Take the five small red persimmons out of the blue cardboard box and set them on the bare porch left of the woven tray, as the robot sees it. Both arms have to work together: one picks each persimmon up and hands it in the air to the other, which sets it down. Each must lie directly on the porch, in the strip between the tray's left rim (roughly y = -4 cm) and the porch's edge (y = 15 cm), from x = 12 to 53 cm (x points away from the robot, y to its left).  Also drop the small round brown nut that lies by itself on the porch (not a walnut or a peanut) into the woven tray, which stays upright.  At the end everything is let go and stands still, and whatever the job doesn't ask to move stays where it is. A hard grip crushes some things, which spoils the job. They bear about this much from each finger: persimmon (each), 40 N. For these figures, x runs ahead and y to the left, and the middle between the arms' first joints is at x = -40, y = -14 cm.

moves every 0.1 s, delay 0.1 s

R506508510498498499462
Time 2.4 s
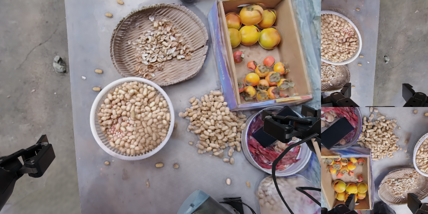C581 R575618269493589544401499487087 L439614253492588547401499485087

R511516520497495498462
R522531539493491497462
R531543555491487495490
R539554569488483494476
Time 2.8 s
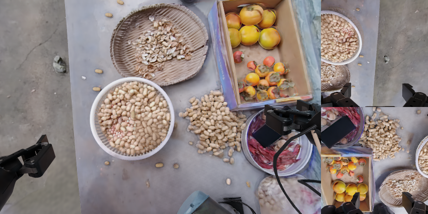C581 R578623275493591541402500483059 L439614253492588547401499485087

R544562578487481494490
R546567584486479493500
R548569587486479493500
R548571587485479493500
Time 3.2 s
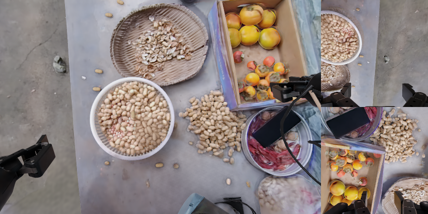C581 R589637293492595529406502467050 L439614253492588547401499485087

R549573587485479493500
R546579582485478492500
R543586578485478492500
R536592566485478492500
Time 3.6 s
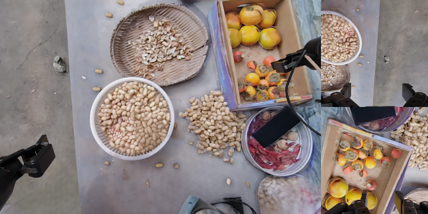C581 R601655314494599516413502451050 L439614253492588547401499485087

R530597556485478493500
R522587540487481494500
R515576528489485495500
R509553517493490497500
